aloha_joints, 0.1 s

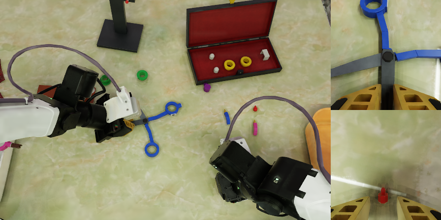R joints 51 64 25 -38 10 36, 138 -181 16, 26 5 -96, 23 -97 1, 27. L joints -27 102 43 0 34 42, 287 66 15, 15 -69 -71, -98 -22 1, 12. Camera 2 3 707, 42 -4 -91, -2 -100 4
[-0.465, 1.781, 0.749, 0.006, 0.593, 0.740, 0.13, 0.888, 1.118, 0.435, -0.670, 0.167, 0.626, 0.29]

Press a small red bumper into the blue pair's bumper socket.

[-0.465, 1.781, 0.749, 0.006, 0.593, 0.740, 0.00, 0.885, 1.118, 0.435, -0.670, 0.166, 0.623, 0.00]
